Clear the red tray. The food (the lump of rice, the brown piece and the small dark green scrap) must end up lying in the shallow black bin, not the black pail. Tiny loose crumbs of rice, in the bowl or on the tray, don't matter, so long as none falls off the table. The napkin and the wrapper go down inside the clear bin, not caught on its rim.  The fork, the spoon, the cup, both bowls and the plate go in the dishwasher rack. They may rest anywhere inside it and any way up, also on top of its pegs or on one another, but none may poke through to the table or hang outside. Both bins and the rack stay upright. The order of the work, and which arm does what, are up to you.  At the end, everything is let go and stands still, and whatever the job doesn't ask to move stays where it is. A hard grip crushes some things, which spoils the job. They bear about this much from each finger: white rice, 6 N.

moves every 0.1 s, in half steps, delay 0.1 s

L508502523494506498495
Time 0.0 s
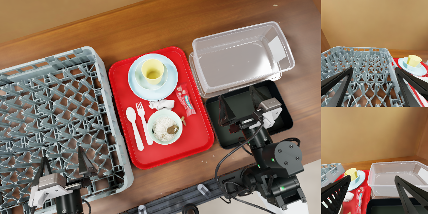C577 R551640292467504594594515532094 L435643252475507597597496525094

L520504545488510496495
L527512565477514494488
L528500571477514494490
L523478575485512494495
L526474579487514494490
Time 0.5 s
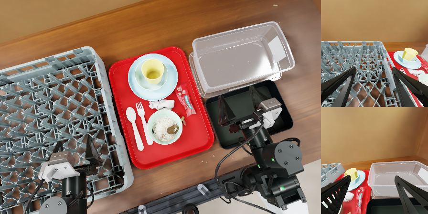C577 R551640292467504594594515532094 L440648263486523596599495515081

L528474583487516494490
L529474584489516492495
L533472586489518492490
L539470588490522490490
L540474586488522489495
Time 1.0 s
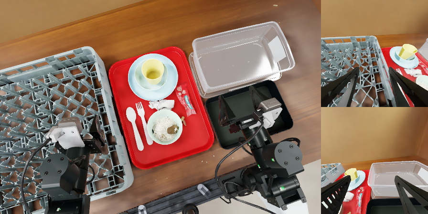C577 R551640292467504594594515532094 L445651279496540592599492507064

L543478586486524488490
L546478588486524488490
L546478588488524489495
L546478588488524489490
L546480588486524488490
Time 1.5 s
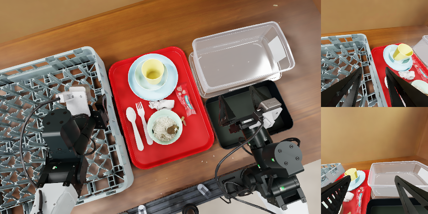C577 R551640292467504594594515532094 L452652295511554583599486496050

L544480587486524488495
L546480588488526489490
L546480591488526489490
L548482589490528490495
L549496583490526490494
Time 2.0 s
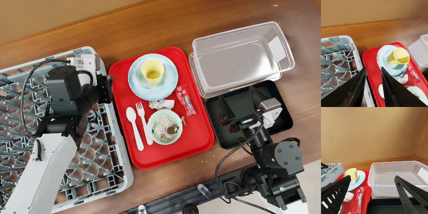C577 R551640292467504594594515532094 L459654311525567570597477488034

L552510575490526490494
L551518567491524491500
L538508546496520495500
L532508532501516496500
L527508524502512497500
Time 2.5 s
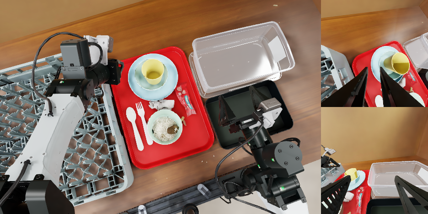C577 R551640292467504594594515532094 L466660322535573559594471480028

L527514524501512496500
L525516520501510496500
L522510520502510497500
L521502519504508498500
L520500521505508496500
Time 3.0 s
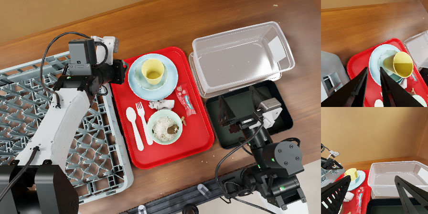C577 R551640292467504594594515532094 L469666324538574555593469478028

L518500520505508496500
L517500521505508496500
L517498521507508497500
L517492521507508497500
L515488518508506499500
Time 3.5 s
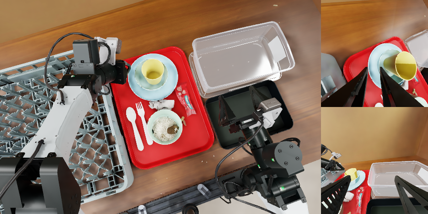C577 R551640292467504594594515532094 L470669324539575553592468478028

L512484518508506499500
L511486515507506497500
L510486514506506499500
L511486515506506499500
L510486514507506497500
L511488512506506499500
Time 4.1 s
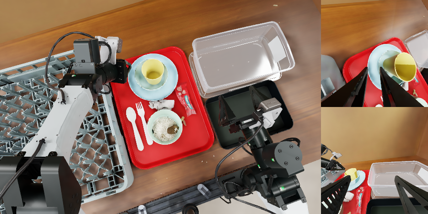C577 R551640292467504594594515532094 L470669325539574554592468477028

L511490512506506499500
L511490512506506499500
L511490512506506499500
L511490512506504499500
L511490512506506499500
L509490511504504498500
L506490512504504498500
L506490512504504498500
L505492511
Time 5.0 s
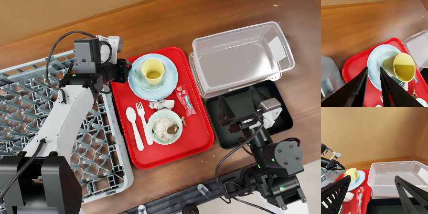C577 R551640292467504594594515532094 L471668326540574554592468476028

L505492511
L506492509
L503492509
L504492508
L504492508
L504492508
L504492508
L504492508
L504494508
L502498504
hold
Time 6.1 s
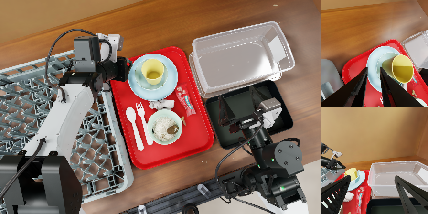C577 R551640292467504594594515532094 L471667327541573555591468474028

hold
hold
L514522505
L529540511
L541560511
L541572507
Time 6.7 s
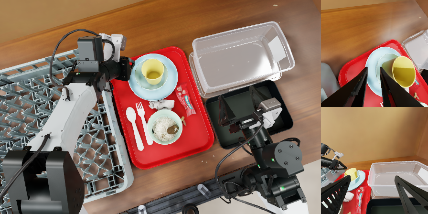C577 R551640292467504594594515532094 L474670328543572555590468472028

L528570502494494501500
L515570496494492501500
L503562492493490503500
L498556486492490501500
L494542484491492503491
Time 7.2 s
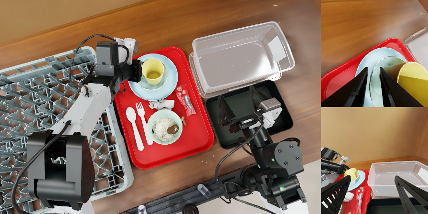C577 R551640292467505594594515532094 L481680331544570556590468469028

L493532485492492501491
L493526485493492503487
L493524485493492503491
L493526485493494503493
L493526485493494503500
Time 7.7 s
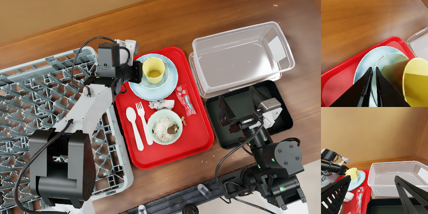C577 R551640292467504594594515532094 L481681331544571556590468470010

L493526485493494503492
L493526485493494503493
L493526485493494503494
L493526485492494501494
L491496484492492501494
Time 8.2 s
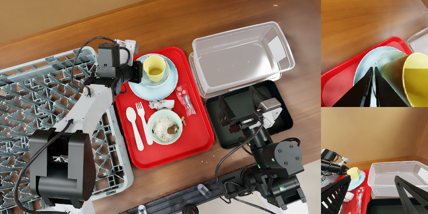C577 R551640292467504594594515532094 L481681331543570556590468470008

L491464484492490501494
L492464487493492503494
L480436491499490502494
L469412495504490501494
L459386496508488503494
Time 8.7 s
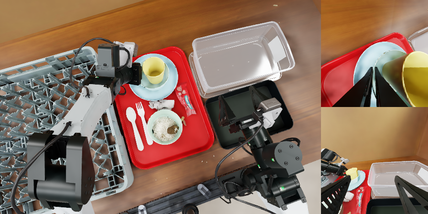C577 R551640292467505594594515532094 L480682327541575551591467476008

L465384508514490500494
L448374512517488500494
L435376506517488500494
L423374502517486500494
L437380510520490499494
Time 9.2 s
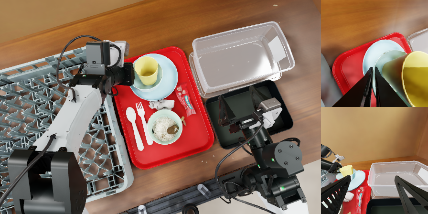C577 R551640292467505594594515532094 L473673323537578550593468482008

L439382504520492499494
L436386497519492501494
L429378494519492501494
L440384499520494499494
L441382500522496500494
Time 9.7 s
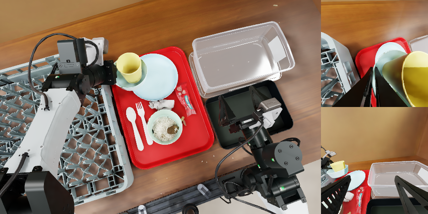C577 R551640292467505594594515532094 L460663320532579553594469490007

L441380498520496499494
L434372493520496499494
L444378500523498502494
L444376500525498503494
L442380492522498500494
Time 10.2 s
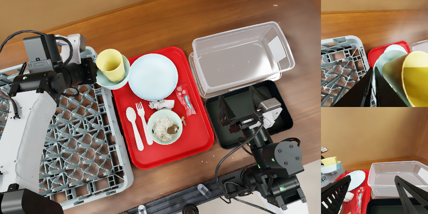C577 R551640292467505594594515532094 L448654318528579555595469495007

L438382488520496499494
R496502499497498498500 L428380489523494502494
R488504499492494497500 L427382486522494503494
R486504500491492496500 L425386482522496503494
R471506497484484491487 L422394480522496503494
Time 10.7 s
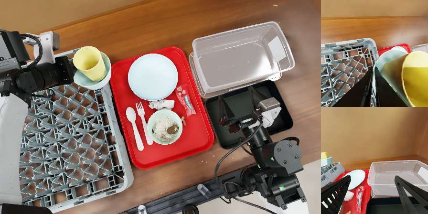C577 R551641293467507594594515531094 L434646314525579556595469502007

R454498492479476488487 L420400478521496505494
R442496492476472486485 L420410476521496505494
R440496492476470486490 L418416477523496506494
R442498492476470486487 L418428474521496505494
R442498492475468487491 L421436474518496505494
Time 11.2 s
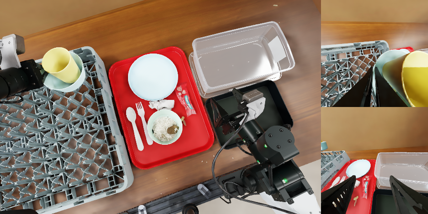C577 R543646292457529585590514541070 L417641309520578559595470508007

R440496492475466487487 L421442474517496504494
R437494493475466487491 L421452477515496506494
R437496493476466488487 L418462477514496505494
R437496493476466488490 L417474479512496504494
R437500493476466488487 L417482479510496502494
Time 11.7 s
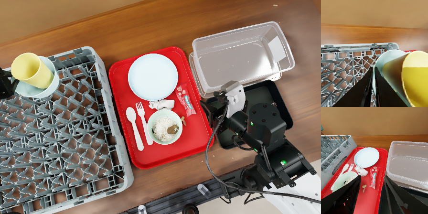C577 R533651291447553566583516553049 L399638303513576563595472514007

R435502491476466488491 L417482479510496502494
R432510492477466491489 L420486478510496502494
R431520494477466491492 L422490480512496504494
R450510495486476495500 L449484486510498502494
R458510497493480500500 L465496495512500504494
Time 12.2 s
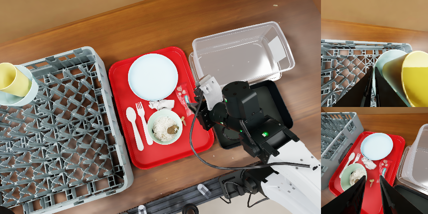C577 R523659290444571542575521563031 L383643297509577563593471521007

R462512498496484499500 L473502503514500505494
R461520500496484499500 L478514497510498502494
R470506501499488502500 L489516488
R473500503500490503500 L492514490
R476502503500492503500 L495512497
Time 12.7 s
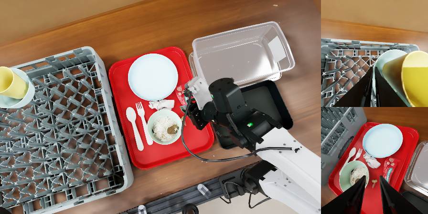C577 R519665289444575534571523567031 L378647297506575566594473522007

R474506502500492503500 L496516495
R477504501500492503500 L497514493
R481506499499492502500 L496510495504498498494
R482508497499494502500 L496508495
R482508497499492502500 L496508495
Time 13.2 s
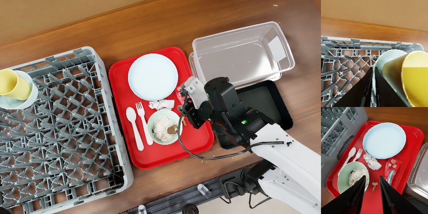C577 R516667290443575533570523568031 L378652297506575566594474522007

R483510496499494502500 L496510495
R486510495497494500500 L496504495
R487506494499494502500 L496500495
R490504493 L493494495
R490502493 L493494495
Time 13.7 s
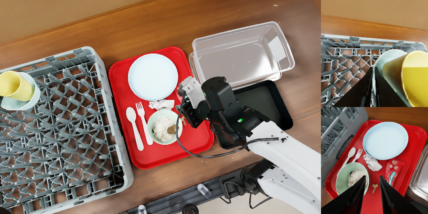C577 R515668291443575532569523568031 L379654297506575566594473522007

R491502491 L493492495
R491502491 L493492495
R491502491 L493492495
R491502491 L493492495
R491502491 L493492495
R493502493 L493492495
R496504495 L495492497
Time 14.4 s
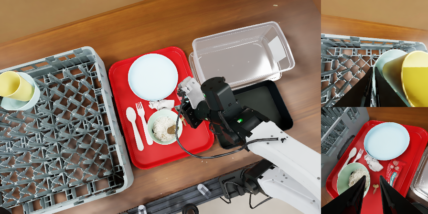C577 R514668290442575532568524569031 L378654297506575566594473522007

R498502496 L500492497
R500502497 L503494500
L504494501
L503492502
L502492501
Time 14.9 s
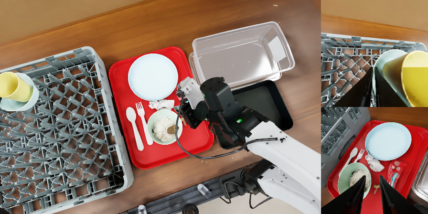C577 R514668290441575531567524570031 L378654296506574567594472522007

L502492501
L502492501
L502492501
L502492501
L502494501
R491524491 L503508495
R480546483 L505524489
R479564478 L508530486
R485568482493508495500 L504522488
R495554494495510497500 L502506494
R501542498496510495500 L503506492
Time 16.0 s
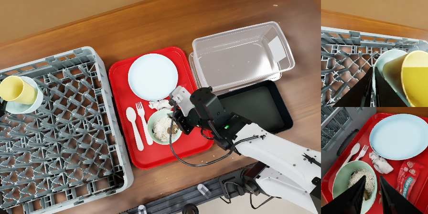C577 R508677286439574529564524573031 L378659295507573568593471522007

R505526503498510496493 L503506492498498503514
R505516506500510497493 L503506492496498502508
R507510507501508498490 L503506492496498502518
R505508506498508499492 L501498496497498505511
R507506505498508499489 L501498496497498505506
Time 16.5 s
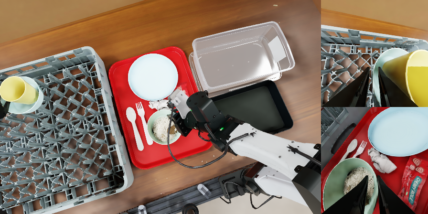C577 R508682285440575529565524572019 L379661295507573568593470522024

R505504503498506499492 L498496496
R504502505500506500494 L498496496
R504502505500506500500 L498496496
R504502505500506500492 L498496496
R504504505498506499492 L498494496
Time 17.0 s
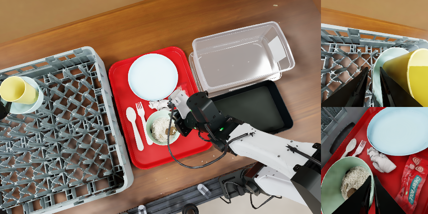C577 R508682285441575529565524572008 L379661295508573568593470522027

R504504505498506499493 L498494496
R504504505498506499493 L498492496
R508476506500506497493 L499470484
R513448506500506497493 L498446474
R535410520505504496493 L497408459498496506500
R550378540512504496493 L490370454500494510500
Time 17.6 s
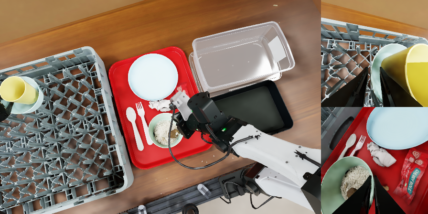C577 R512682282445580525567524570008 L381661292510575565591467524027

R563356561523502499493 L495344465507494515500
R572354565527496499493 L503336475509496518500
R573380556527492497493 L527358489506496516500
R566398549525488496493 L543384501502494514500
R563414542523488494493 L560426508500492510500
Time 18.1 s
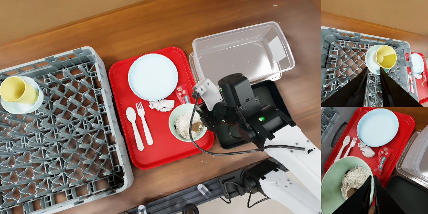C577 R530664287454585528571516568008 L383637285506575566591468527027

R566422541523488494493 L574454513500492507500
R565428540523488494493 L573474507497490505500
R567438540523488492493 L571498503493488503500
R571446538524488490493 L568510504493486503500
R574454537522488489493 L568516501493486503500
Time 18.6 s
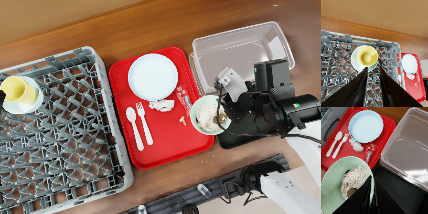C577 R545656292460587530570507571008 L399630288503575567591470529027

R577464537522488486493 L568516501495486504500
R580472536520488485493 L566514500495486504500
R578478532519488484493 L563516500495486504500
R579482533517488483493 L563516500495484504500
R581486534517490483493 L563518500495484504500
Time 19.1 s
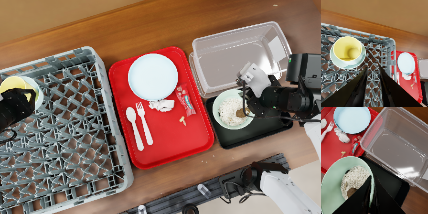C577 R562655296468588535568495573008 L414635290501576565590471532027

R582488533517490483493 L560518501497484505500
R585488532518490478493 L559518502497484505500
R589488537520490475493 L559518500497484505500
R590488538520492475493 L556518500497484505500
R588492532520494465493 L556516500498482506500
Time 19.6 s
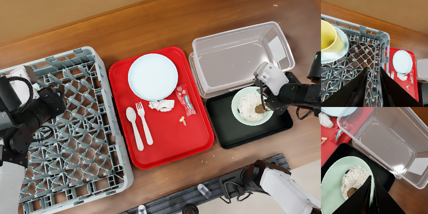C577 R578658300476589539563484576008 L430641291500578563589471536027

R583492528521494459493 L555516502498482506500
R556494514522496452493 L555516502499482504500
R531502495517500451493 L554516503499482504500
R510500482517504448493 L555518502498482506500
R500494486519506448493 L554520503498482506500
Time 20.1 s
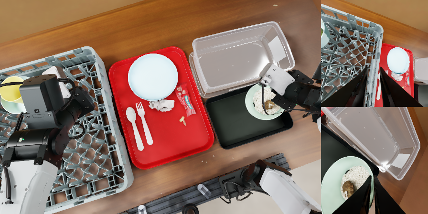C577 R587659304497586551551458575008 L446645293497578562587471540027

R499492484518510449493 L553524505498482506500
R501492484520516450493 L553530505495482507500
R504488483521518449493 L553540505494482505500
R507484483524520448493 L550542508495482507500
R510478485527522448493 L544546514497482508500
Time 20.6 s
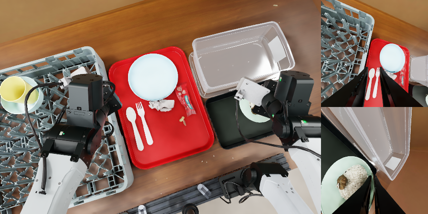C577 R579660302518577562529436571008 L461649294495579561585471544027

R514474488528524446493 L537554516497484508500
R516470487529524447493 L524562522497484508500
R519466487532524447493 L514570522497486508500
R524464490533524450493 L503572519496488509500
R528466491529524455493 L495568514496492509500
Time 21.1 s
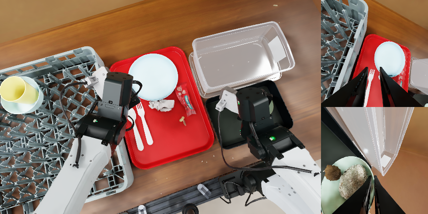C577 R573660299538558572506421561008 L469660299492579561582470549027

R530468492526522459493 L493558510496494509500
R530470492521520470493 L493538503496494509500
R527470492518518474493 L493534503496494509500
R523472494518516478493 L492532504498494510500
R518476495515514479493 L492534504498496510500
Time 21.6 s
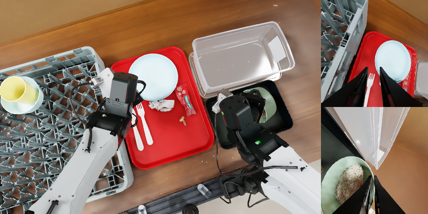C577 R574658299550542575493415552008 L470668302491579560581470551027

R518480495512512479493 L492534501496496509500
R516480494514510480493 L493530500496496509500
R516482494511510481493 L492530501496496509500
R517482493509510480493 L493530503496496509500
R516482494510510482493 L493528500498496510500
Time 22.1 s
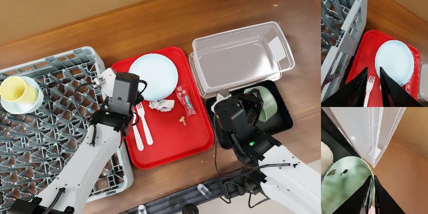C577 R573657299554534577487413548008 L470672303491580560581471552027

R515484493508508486493 L493520500498498510500
R515484493505508489493 L492514497498496510500
R513486495506508492493 L491514496498496510500
R513486495506508495493 L491514496498498510500
R513486495506508495493 L491514496496498509500
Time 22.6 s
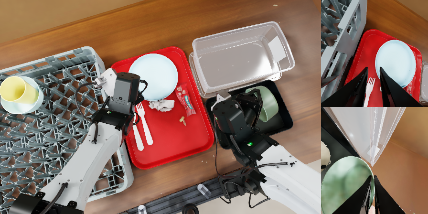C577 R574657299556531577483413547008 L470673304491580560580471552027

R513486495506508495493 L492514494496498509500
R512486496506508495493 L493514495496498509500
R513486495506508495493 L495514494496498509500
R513486495506508495493 L493514495496498509500
R512486496506508495493 L493514495496498509500
R512486496506508495493 L493514495496498509500
R512486496506508495493 L493514495496498509500
R512486496506508495493 L493514495496498509500
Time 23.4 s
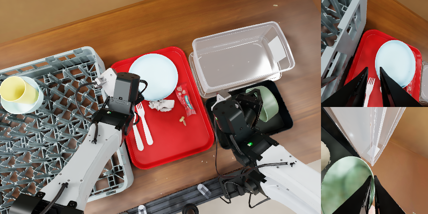C577 R574657298556531577483413547008 L470673304490580560580471552027

R512486496506508495493 L493510495497498508500
R511488495505506496493 L497504498498498506500
R507492497504504498493
R504494498
R503496500
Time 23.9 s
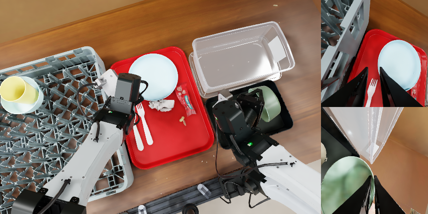C577 R575655298559528576482413546008 L469675304487580559581474553027

hold
hold
hold
L500496503
L500496503
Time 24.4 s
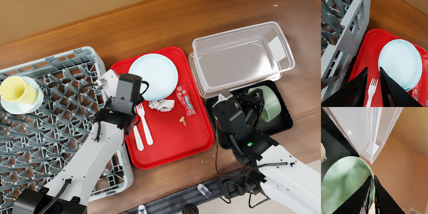C577 R575655298559528576482413546008 L469675303486580558581475553027

L500496503
L500496503
L500496503
L500496503
L500496503
L507518522
L516540540
L518558544
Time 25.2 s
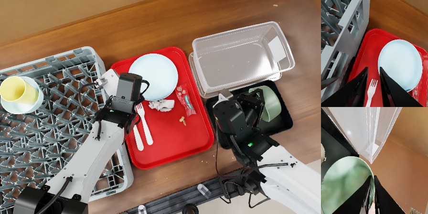C577 R575655298559527576482413545008 L469676305486580558581475553027

L517560539
L512540525
L506524519
L504508512506500499493
L503502509506500499493
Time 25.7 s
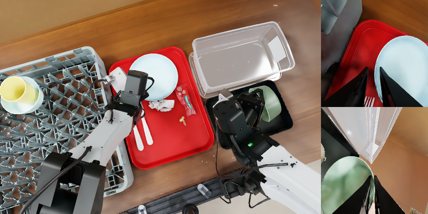C577 R575655298559527576482413545008 L472687310486581557581476553026

L503500507503500500489
L500502503501500498492
L502502504501500498491
L500504503500500500495
L502504504501500498491
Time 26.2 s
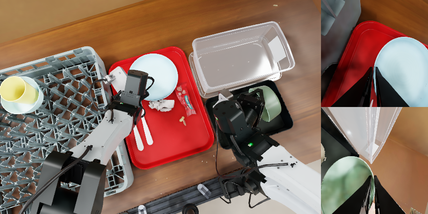C577 R575655298559527576482413545008 L472687311487580558581475553008

L502504504503500500494
R509486504495500514493 L500504503
R519470508489500526493 L500504503
R504456512486500544493 L502474501
R476448520490496556493 L502444501501498498498
